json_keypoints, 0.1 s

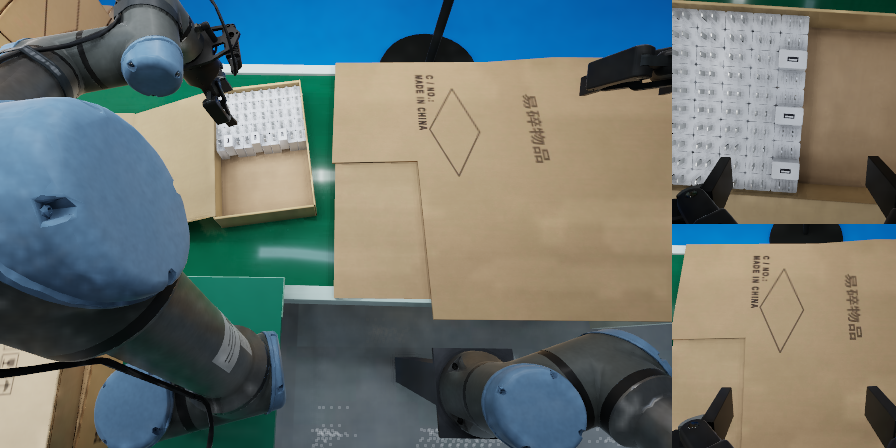R 374 -337 435, 48 0 -88, 2 -100 1, 87. L 580 237 128, 4 -18 -98, -98 -22 0, 88. Camera 80 -3 768, 33 1 -94, 1 -100 0
{"right": {"points": [316.3, -337.6, 540.3, 373.1, -283.7, 434.7, 374.9, -391.1, 435.4]}, "left": {"points": [574.5, 259.4, 246.2, 527.2, 225.7, 128.2, 632.2, 249.0, 128.5]}}

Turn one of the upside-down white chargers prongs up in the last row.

{"left": {"points": [586.8, 253.3, 231.1, 537.3, 224.5, 112.8, 643.6, 240.9, 113.2]}}
